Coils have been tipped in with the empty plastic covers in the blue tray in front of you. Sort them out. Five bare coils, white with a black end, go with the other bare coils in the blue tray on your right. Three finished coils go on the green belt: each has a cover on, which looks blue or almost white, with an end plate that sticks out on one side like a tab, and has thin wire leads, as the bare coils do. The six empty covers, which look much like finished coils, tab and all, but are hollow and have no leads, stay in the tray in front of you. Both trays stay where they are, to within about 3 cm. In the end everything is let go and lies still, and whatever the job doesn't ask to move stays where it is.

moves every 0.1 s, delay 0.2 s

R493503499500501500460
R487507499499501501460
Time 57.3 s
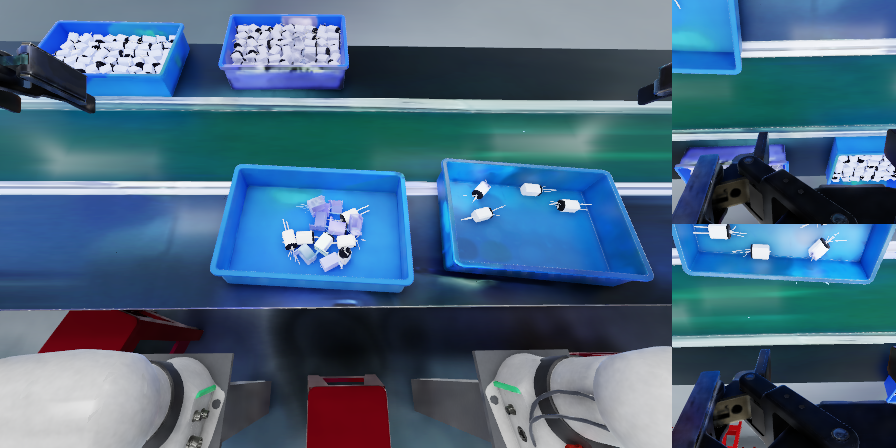C562 R612566331500588548400500500088e599523181 L414570327498590544400499498088e433522180

R465517496498504502460
R445525495496506503473
R424534492494510505489
R414540491493513506500
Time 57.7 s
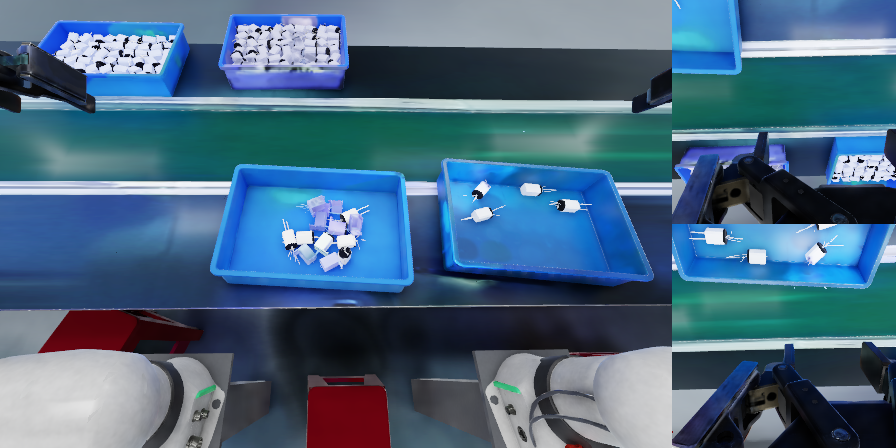C562 R609569331500589546400499501051e599523182 L414570327498590544400499498088e433522180

R410543490492516507500
R409545491491517507500
R408546493489519507500
R407547495487520508500
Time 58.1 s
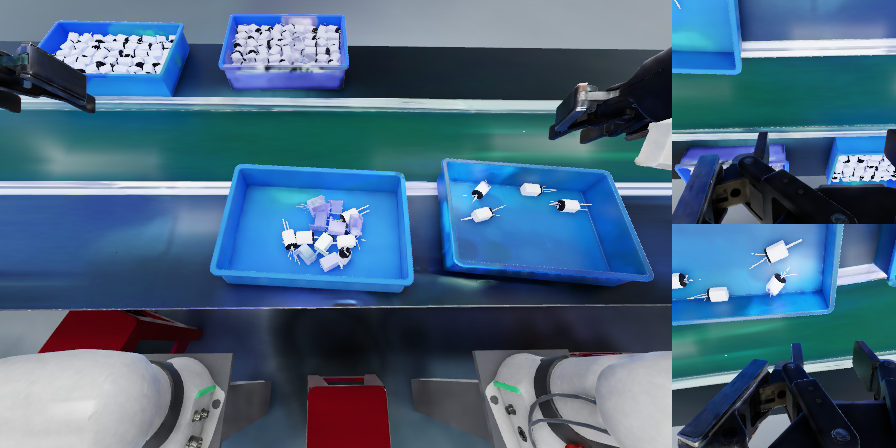C562 R584580327500592540401494514043e598522183 L414570327498590544400499498088e433522180

R406547496486521508500
R404544498485521508500
R401544498484521508500
R399546498484521507500
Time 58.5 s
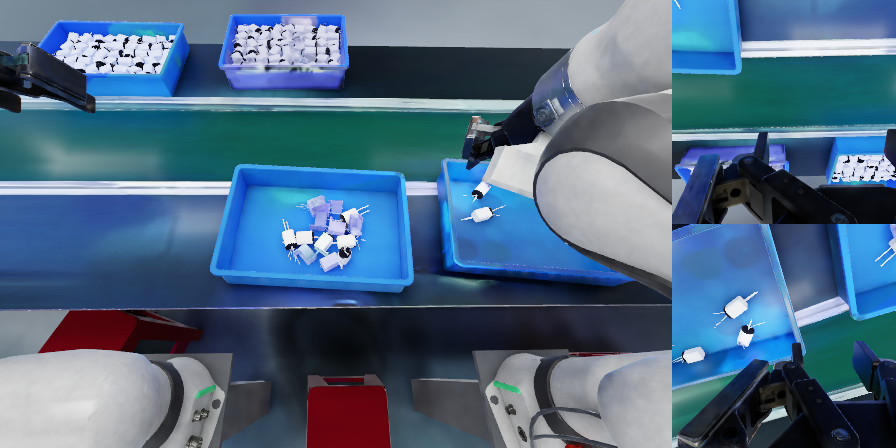C562 R559595323502595530407491535043e595514191 L414570327498590544400499498088e433522180

R400549499484521507500
R401552500484521506500
R406554500485520506500
R412555501486518506500
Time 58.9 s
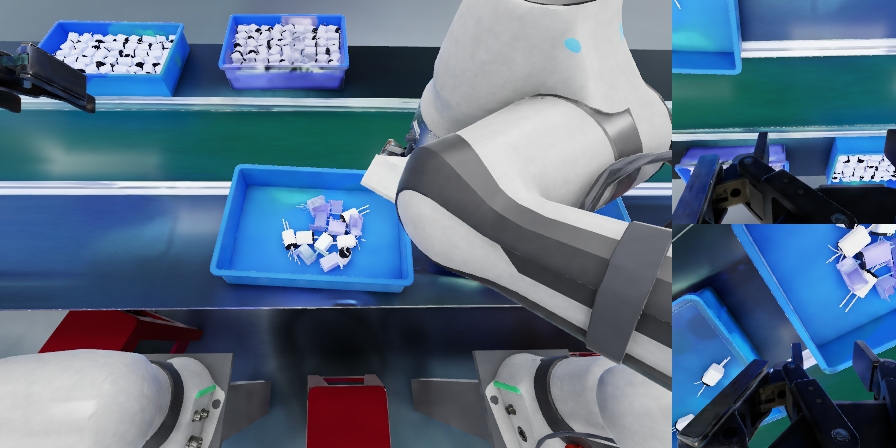C562 R532609320504598518416493554043e587504211 L414570327498590544400499498088e433522180

R424555502488515505500
R444539503490510506500
R448536501489509508500
R461524502491507507500
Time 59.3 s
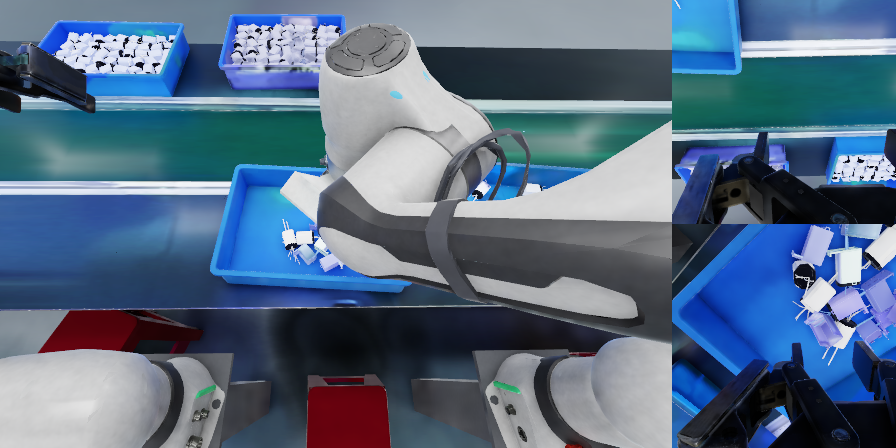C562 R511625318507599510426498567043e580499239 L414570327498590544400499498088e433522180

R468533501493506506500
R474542499493505504500
R482541499495504503500
R486537498496503502500
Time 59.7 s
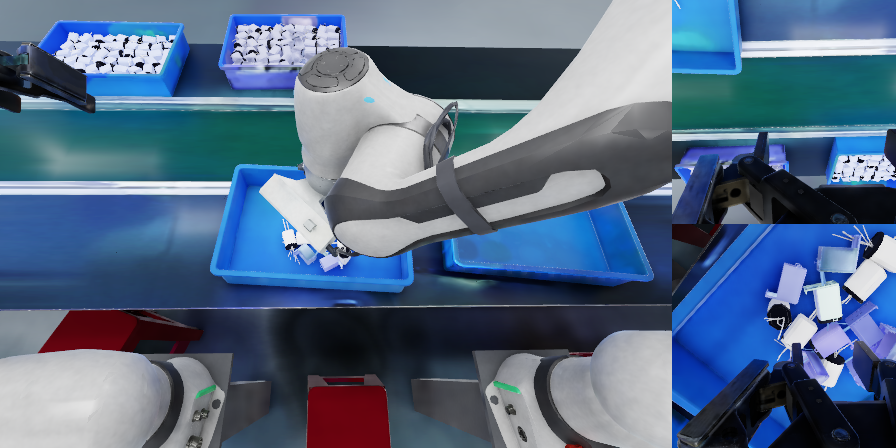C562 R503635319502600504431499572043e586502268 L414570327498590544400499498088e433522180

R488523500
R490510503
R491501504
R492498505
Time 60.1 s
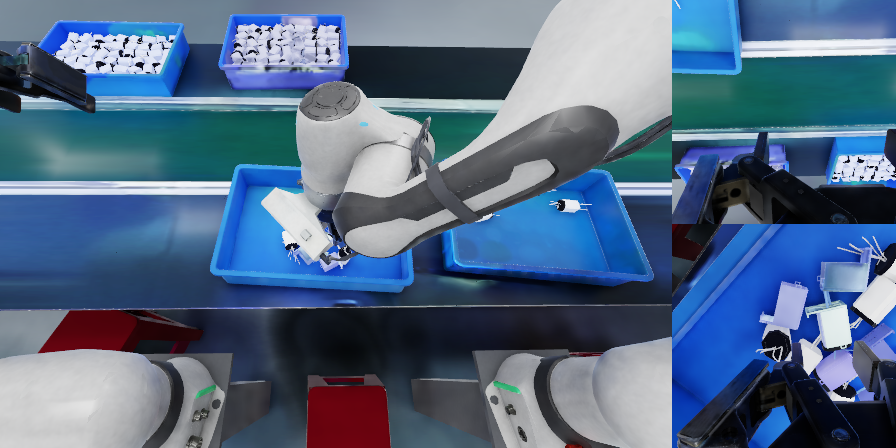C562 R500646318501600498432502574043e586507281 L414570327498590544400499498088e433522180

R494498504
R495499503
R498500501
hold
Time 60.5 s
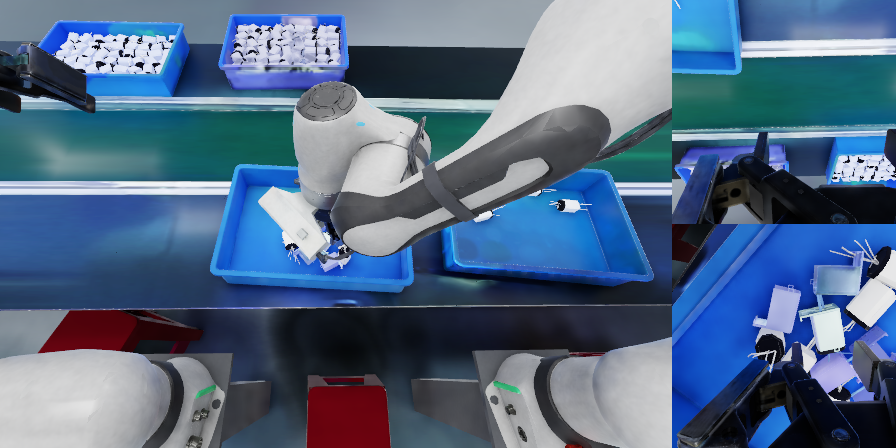C562 R499645318500600499433500574043e585508282 L414570327498590544400499498088e433522180

hold
hold
hold
hold
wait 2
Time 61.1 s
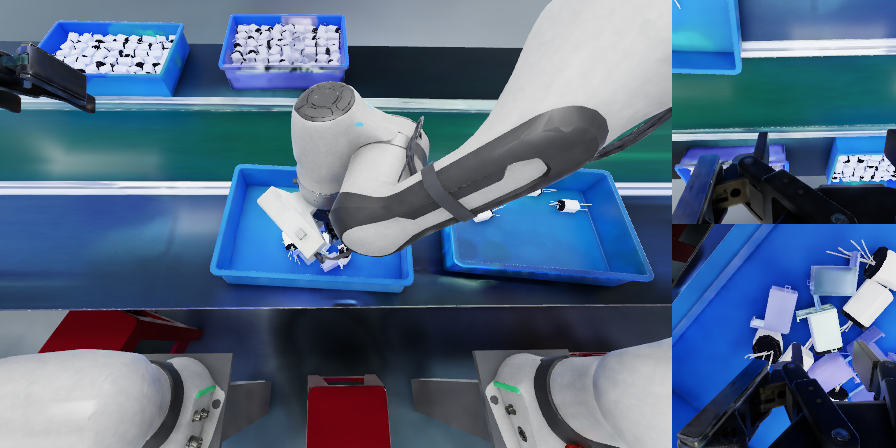C562 R498646319500600500433500574043e585508282 L414570327498590544400499498088e433522180

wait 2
R499508504
R498516507
R498522506500500499500
R496526503
R495524500
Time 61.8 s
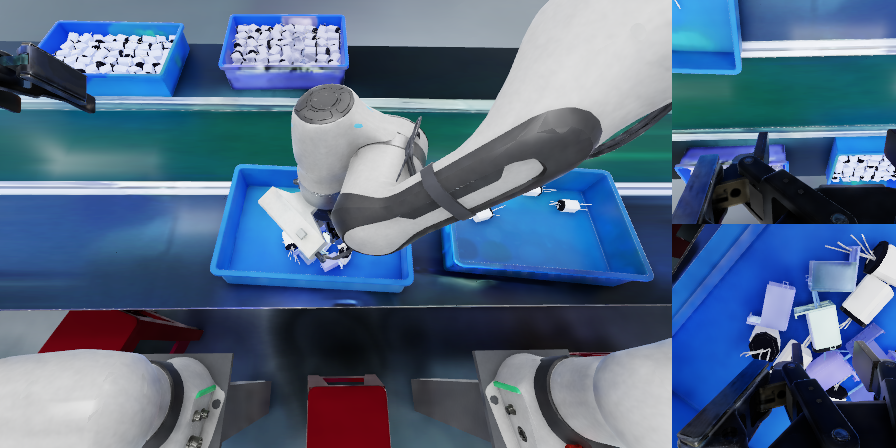C562 R499647320501600501433500574043e584509284 L414570327498590544400499498088e433522180

R494520499
R494512500
R495505501
R495501501
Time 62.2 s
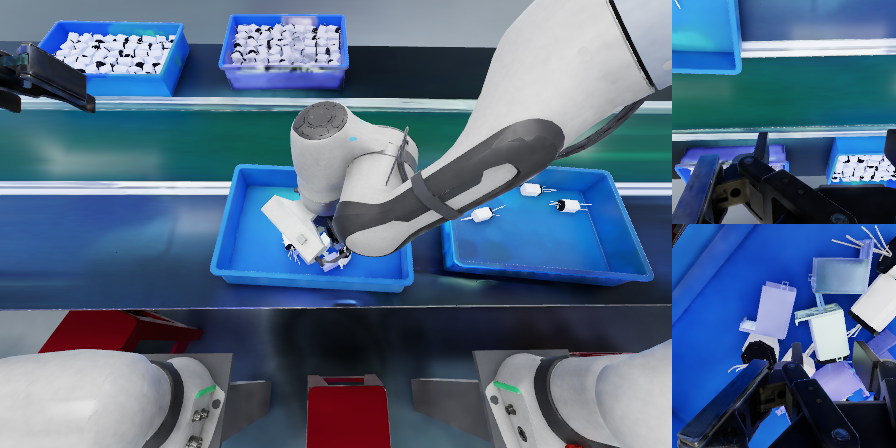C562 R499655320503600499433502574043e582513289 L414570327498590544400499498088e433522180

R496498501
R496498500
R496498500
R497499500
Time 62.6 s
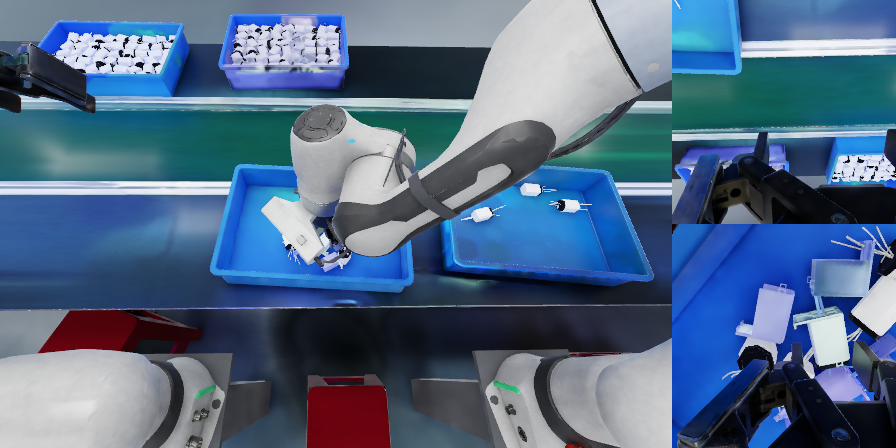C562 R499656320502600499433502574043e582514290 L414570327498590544400499498088e433522180

hold
hold
hold
R502499500
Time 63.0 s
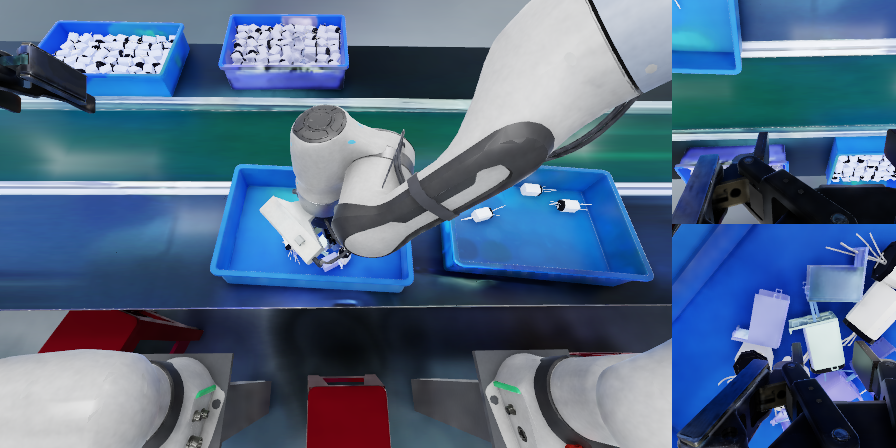C562 R498656320501600499433501574043e582514290 L414570327498590544400499498088e433522180

R502499500
R502499500
R502499500
R502499500
R502499500
R502499500
R502499500
R502499500
R502499500
R502498500
R502498500
R502498500
R502499499
R502499499
R502500499
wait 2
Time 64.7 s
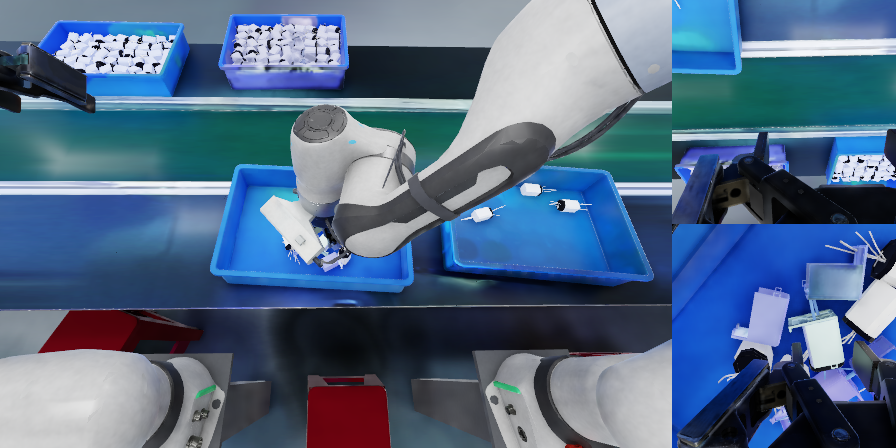C562 R498655321501600500433501574043e582514290 L414570327498590544400499498088e433522180

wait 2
R497502501
R494504503
R491510504
R487516506
R486519505
R486521504
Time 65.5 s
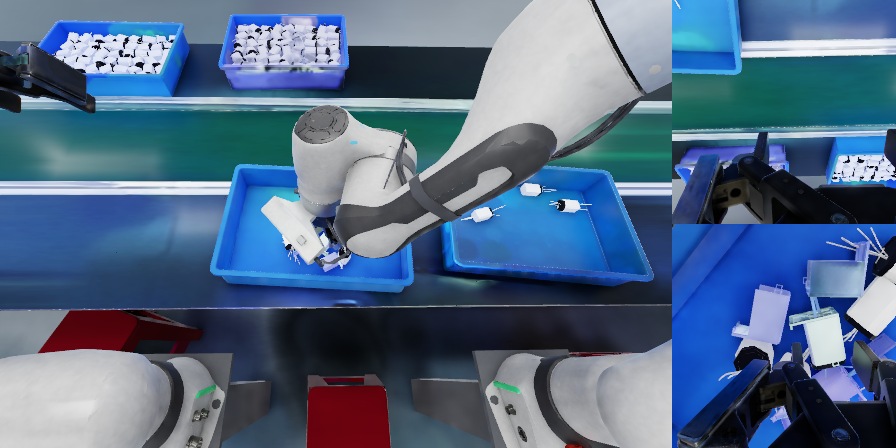C562 R498656321501600501433500574043e581514289 L414570327498590544400499498088e433522180

R486521502
R486520502
R493515498
R499511495
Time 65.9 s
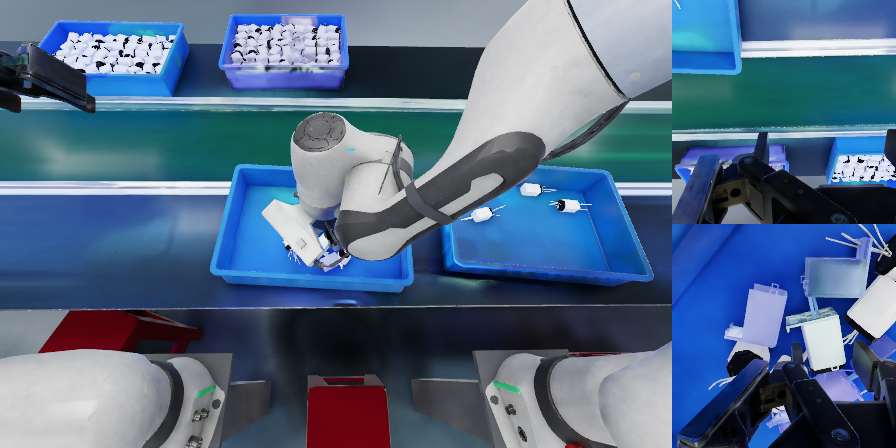C562 R498658322502600502433499574043e579515290 L414570327498590544400499498088e433522180

R499509495
R498508495
R498507496
R497506498
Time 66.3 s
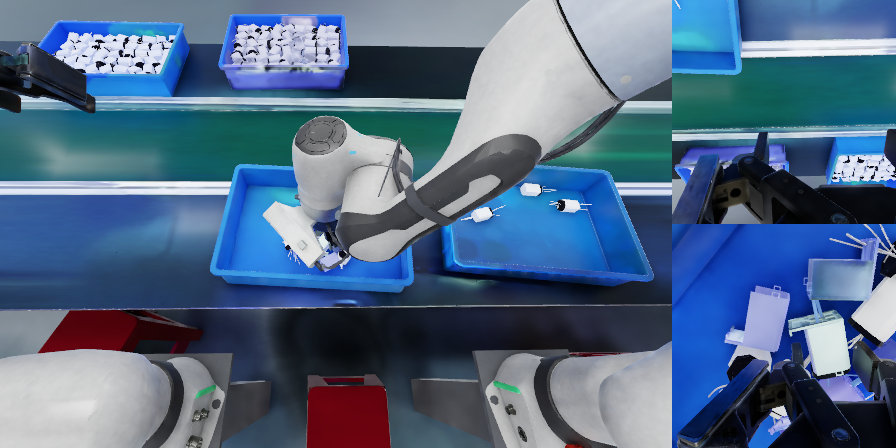C562 R498660321501600501433500574043e579515291 L414570327498590544400499498088e433522180

R497506498
R497506498
R497506498
R497506498
R497506499
R497504500
R497502501
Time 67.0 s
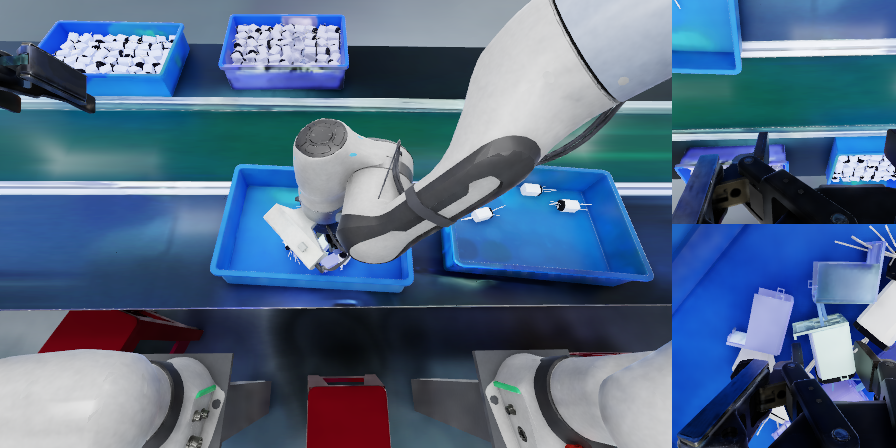C562 R499661320501600501433500574043e579516291 L414570327498590544400499498088e433522180

R497500503
R497498503
R497498503
R498498501
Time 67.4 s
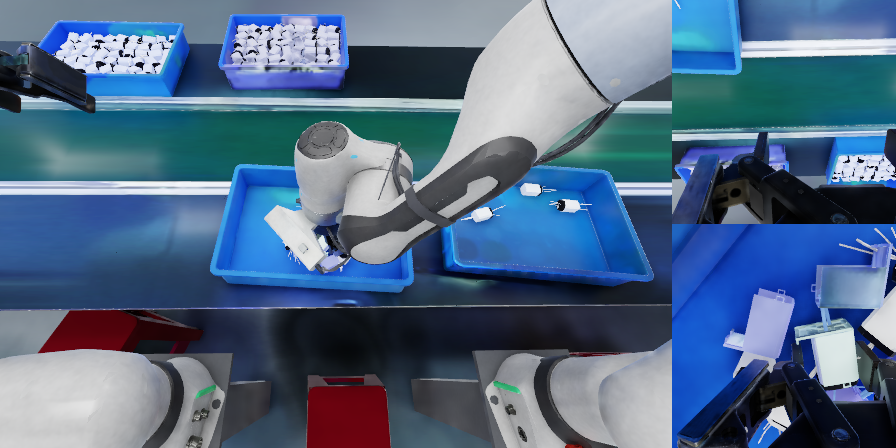C562 R498662320501600500433501574043e579517292 L414570327498590544400499498088e433522180

hold
hold
hold
R501500499500499500460
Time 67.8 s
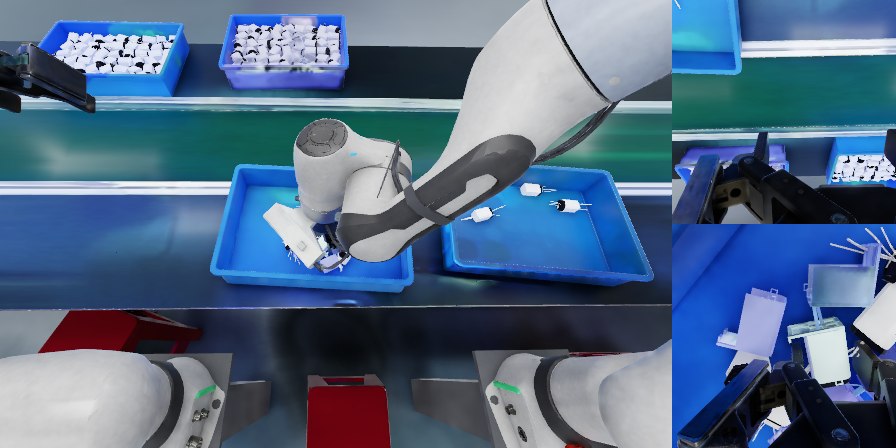C562 R498661321500600500433500574043e579517292 L414570327498590544400499498088e433522180

R501500499500499500460
R501500499500499500460
R501500499500499500471
R501500499500499500471
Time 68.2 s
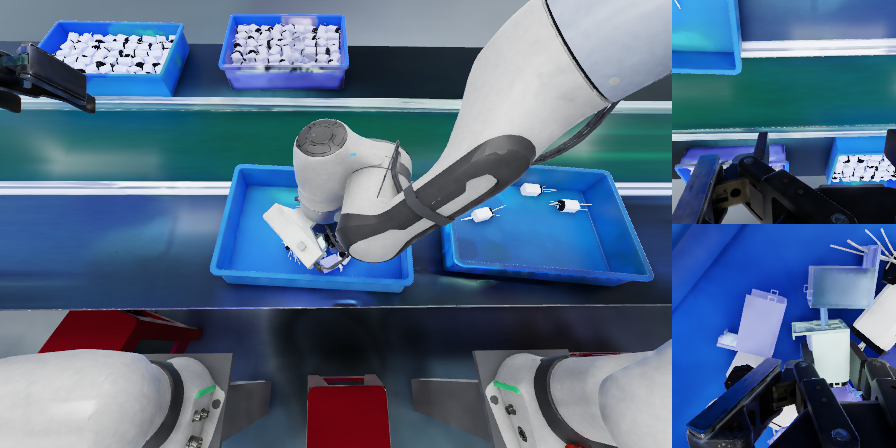C562 R498661321500600500433500574030e579517292 L414570327498590544400499498088e433522180

R501500499500500500471
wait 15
R501494500
R501488500
R501474500
R502461500
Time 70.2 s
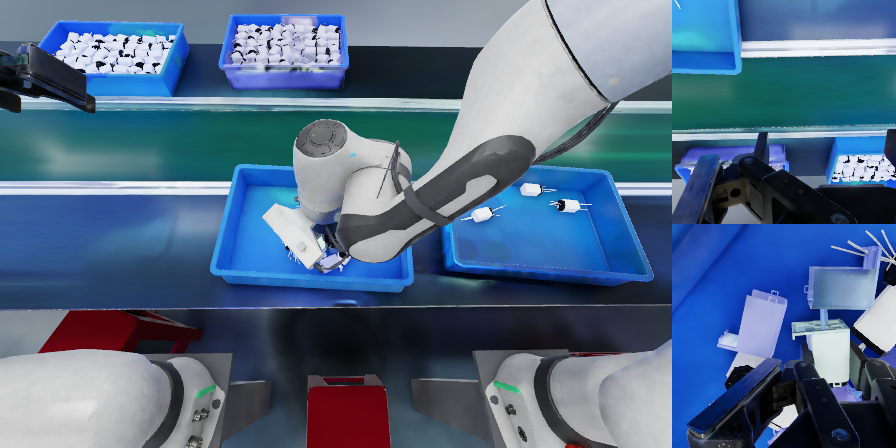C562 R497661320500600500433500574030e579516292 L414570327498590544400499498088e433522180

R505447505
R508439510
R512440521503499498490
R515445530503499497490
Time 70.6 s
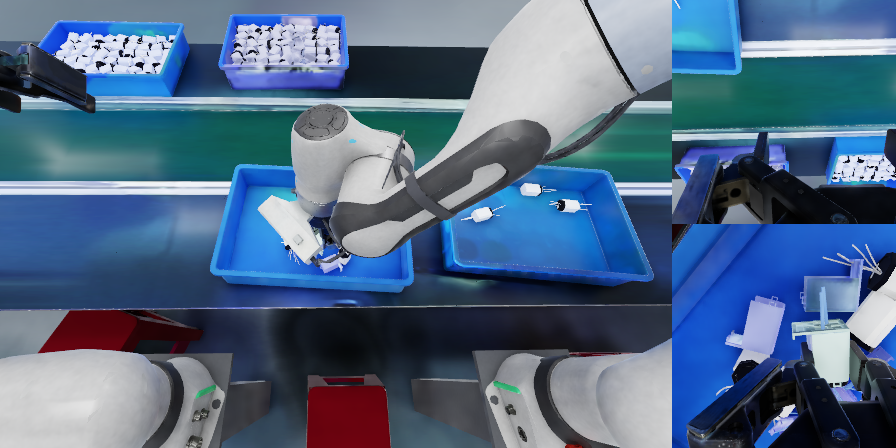C562 R496654320498600497433501575030e582514289 L414570327498590544400499498088e433522180

R518454545503499498490
R517461558
R515469571
R514475580
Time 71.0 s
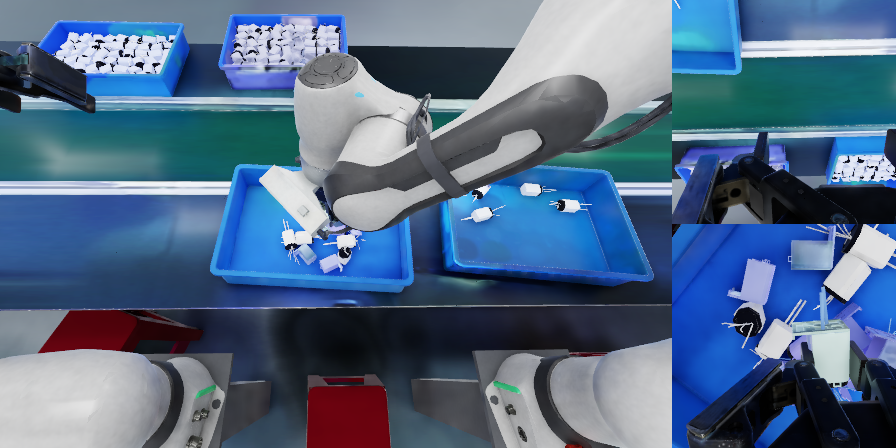C562 R500640328500600500433500574030e586507281 L414570327498590544400499498088e433522180

R514483588
R511491593497500501490
R508498593496500502490
R506503593497499501490
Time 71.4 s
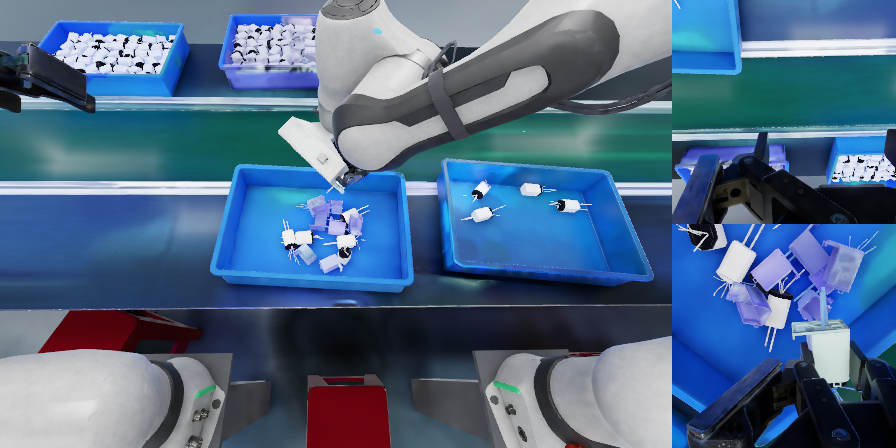C562 R508633350502600503433499574030e588509284 L414570327498590544400499498088e433522180

R503509583
R500514573
R497525558
R496534548
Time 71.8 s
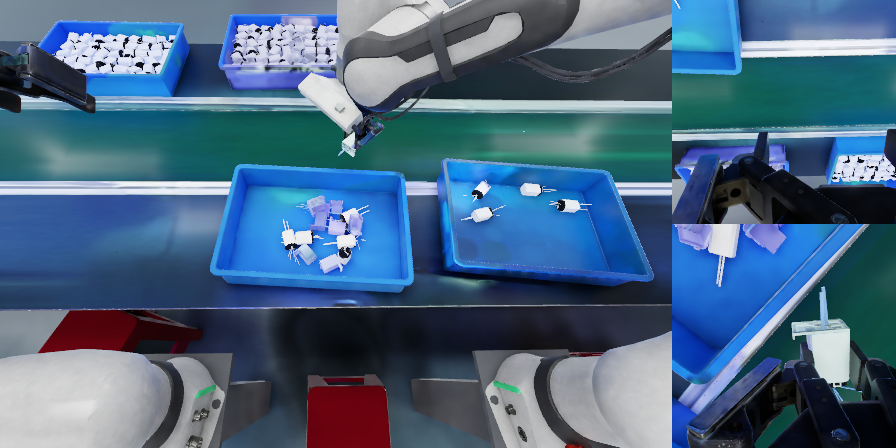C562 R514633374500600501433500575030e590517295 L414570327498590544400499498088e433522180

R496549537
R495560530
R493559524
R492554520
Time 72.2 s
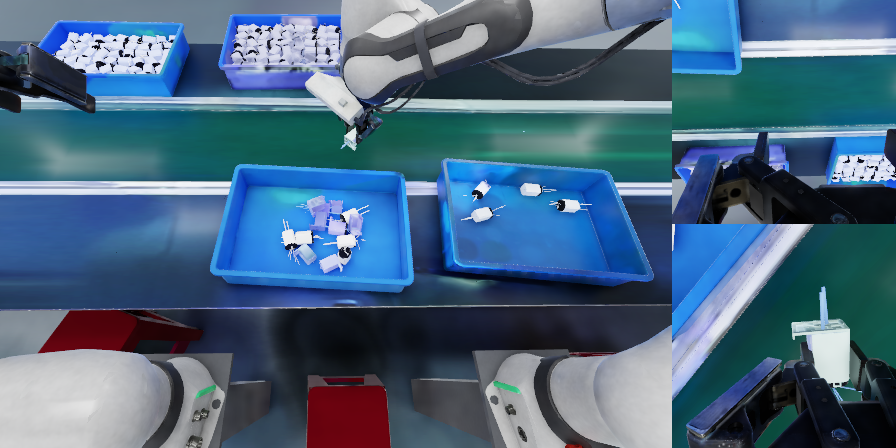C562 R516644385501600499434501575030e588527305 L414570327498590544400499498088e433522180

R492539517
R492526515
R493512515
R494503515
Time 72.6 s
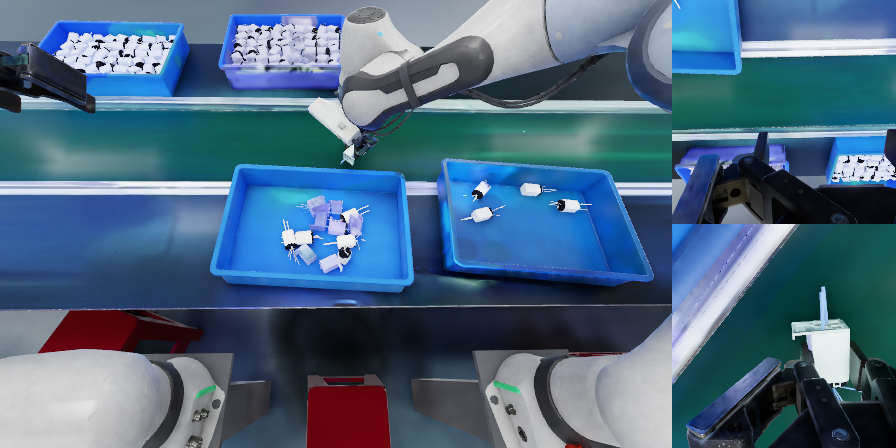C562 R516660387500600498433502574030e586536311 L414570327498590544400499498088e433522180

R495499514
R495498514
R495499513
R496500510
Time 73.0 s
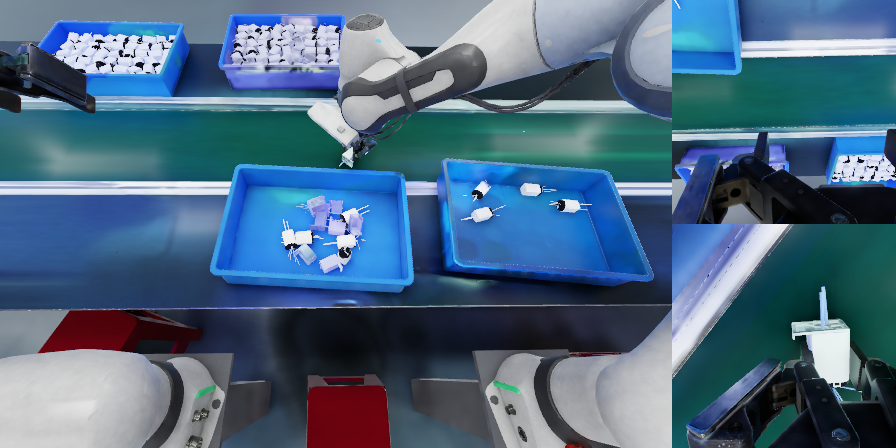C562 R515662388500600498433501574030e585538312 L414570327498590544400499498088e433522180

R497501507
R498502503
R500502501
hold
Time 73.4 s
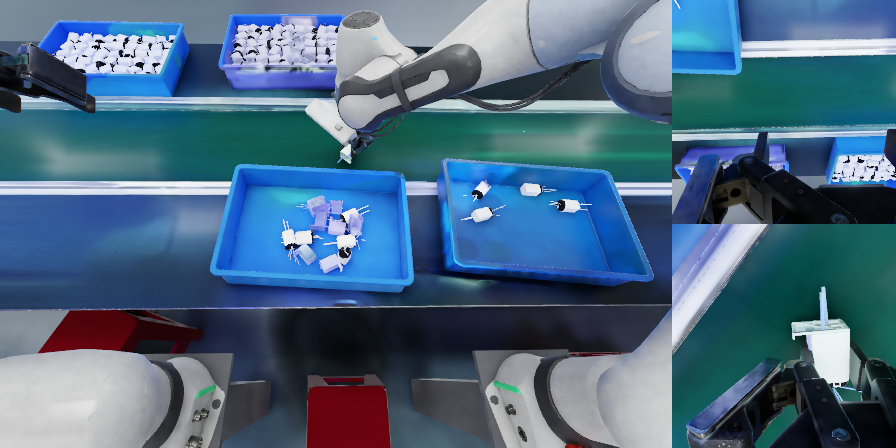C562 R514662391501600501432500574030e584539312 L414570327498590544400499498088e433522180

R502500499
R502499499
R501498499
R501498499
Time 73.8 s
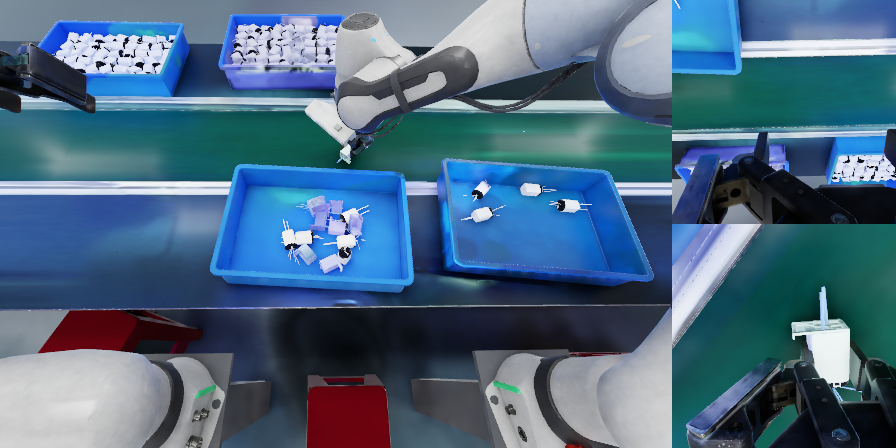C562 R514662391501600500432500574030e583539312 L414570327498590544400499498088e433522180

R501498499
R501499498
R501499498
R501499498
R501498499
R501498499
R500498499
R500498499
hold
R500498499
hold
R500498499499500501515
R500498499499500501515
R500498499499500501515
R500499499500501500510
hold
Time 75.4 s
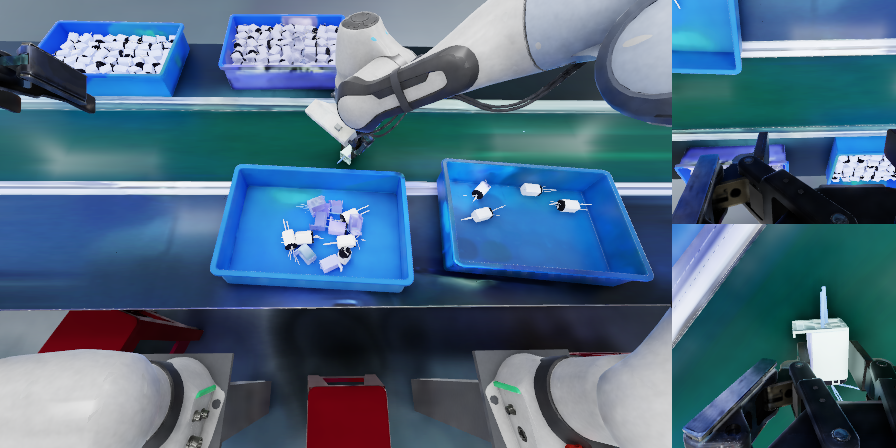C562 R514662391501600500432500573040e583539312 L414570327498590544400499498088e433522180

hold
R500501498
R500501498
R500501498
R500501498
R500501498
R500501498
R500501498
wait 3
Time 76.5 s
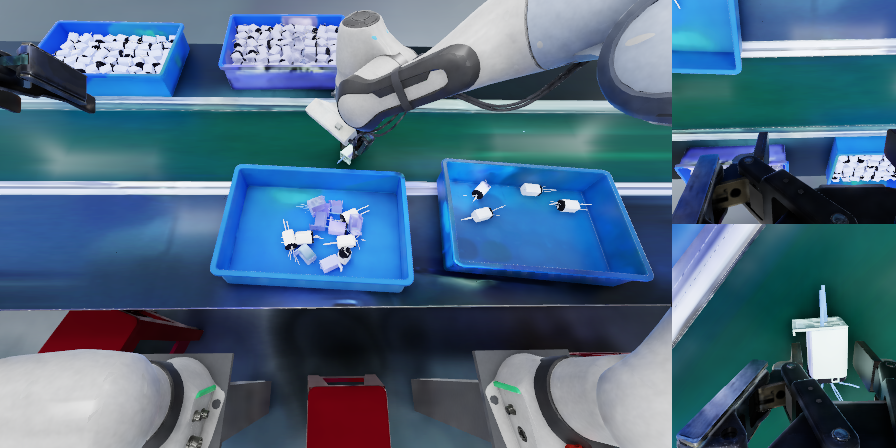C562 R514662391501600500432500574044e584539312 L414570327498590544400499498088e433522180

hold
hold
hold
hold
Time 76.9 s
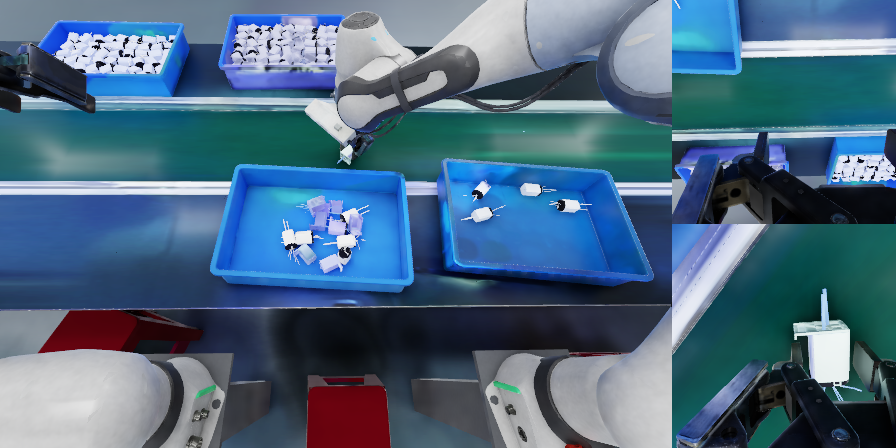C562 R514662391501600500433501574044e583539312 L414570327498590544400499498088e433522180

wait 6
R500493500
R500486500
R500467499
R500450497499499500500
R501439488499497500500
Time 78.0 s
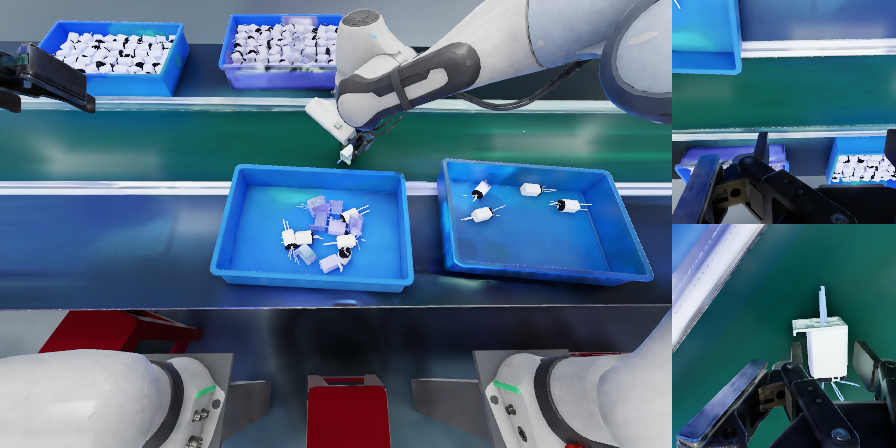C562 R514660391501600500433500575044e583538311 L414570327498590544400499498088e433522180

R501435480499495500500
R502446464499494500500
R504460452498494500500
R505478435498493499500
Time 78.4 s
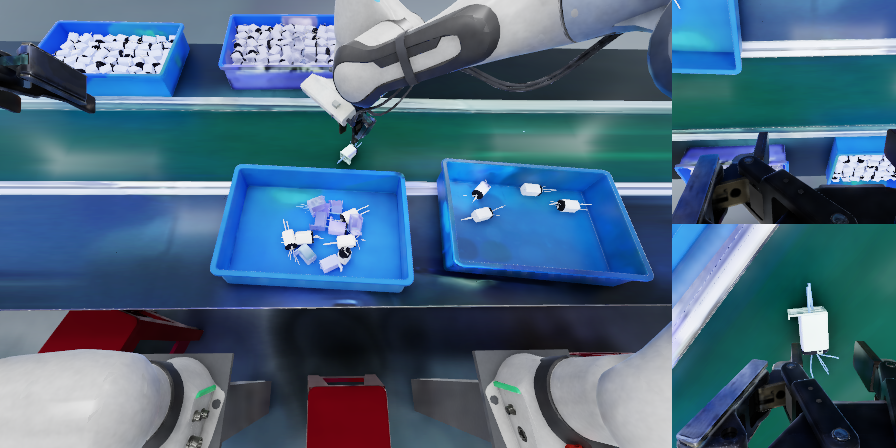C562 R512644390500600502434499575044e584529305 L414570327498590544400499498088e433522180

R504490423498492499500
R502497412499491500500
R501498405500491501500
R502498402501491501500
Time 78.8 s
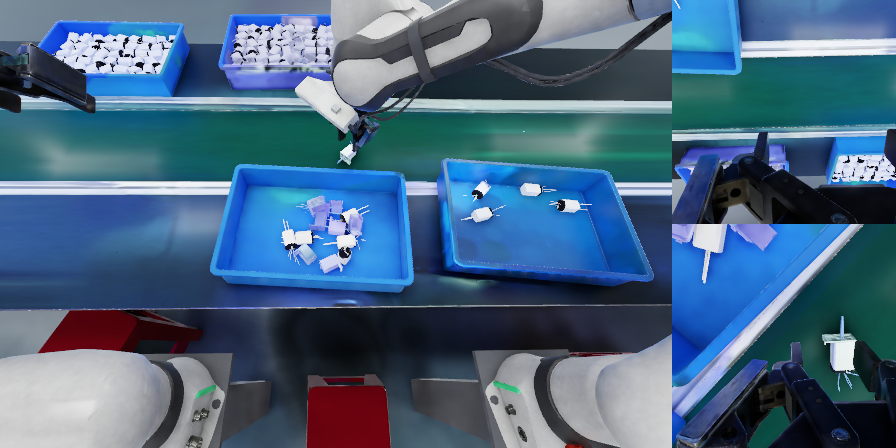C562 R511636372501600500430501572044e585517295 L414570327498590544400499498088e433522180

R504496402501491500500
R505498405502492500500
R504500408503492499500
R503506420503492500500
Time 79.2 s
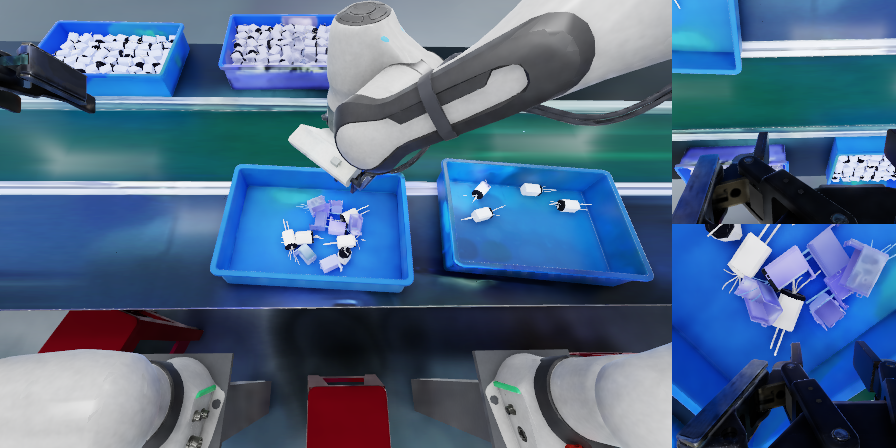C562 R510638342500600497426502567044e585507280 L414570327498590544400499498088e433522180

R502511431503492500500
R499518450503493500500
R496523464502494501500
R492522481502496501500
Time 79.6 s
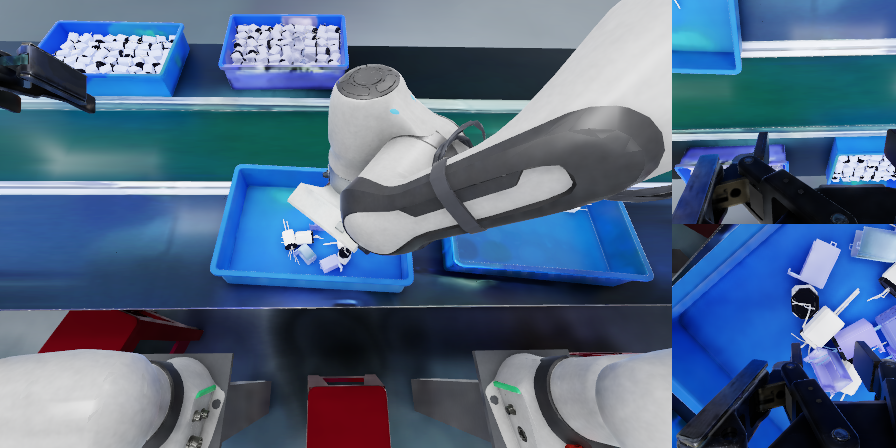C562 R511642317501600498423502564044e584501265 L414570327498590544400499498088e433522180

R490520493501497501500
R487518500500497502500
R484519502499497503500
R483515502499497503500
